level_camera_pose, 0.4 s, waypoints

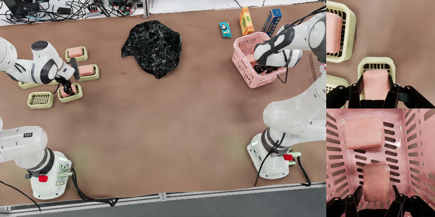R 526 1066 732, -1 100 1, 97 1 25, 68. L -536 1074 661, 0 100 0, 33 0 -95, 55. Camera 1116, -2 90 45, 100 2 0
R631767433499600501597501525068 L366768415500600500533500405055

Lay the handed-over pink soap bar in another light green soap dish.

R631766433499600501597501525028 L366768415500600500532500405068
